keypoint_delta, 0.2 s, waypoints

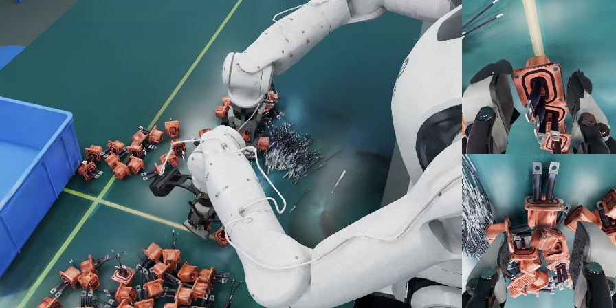R 27 927 942, -4 99 13, -99 -6 15, 55. L -62 957 707, -15 99 9, 52 0 86, 45. Camera 1001, 0 72 70, 100 0 0

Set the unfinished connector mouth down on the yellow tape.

R501506502491501494500499495 L501502501496500496500500503
